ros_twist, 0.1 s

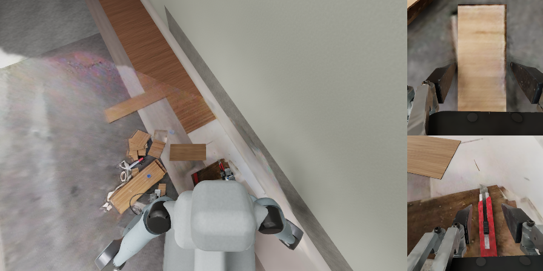R 291 -115 85, 68 23 -70, 32 -95 1, 40. L 89 387 8, 40 0 -92, 0 -100 0, 72. Camera 67 48 1481, 34 0 -94, 1 -100 0

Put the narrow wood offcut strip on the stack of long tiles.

right_twist: {linear: {x: 0.000, y: 0.000, z: 0.000}, angular: {x: 0.00, y: 0.00, z: 0.00}}
right_gripper: {position: 0.041}
left_twist: {linear: {x: -0.010, y: 0.001, z: -0.006}, angular: {x: 0.03, y: 0.04, z: 0.01}}
left_gripper: {position: 0.049}
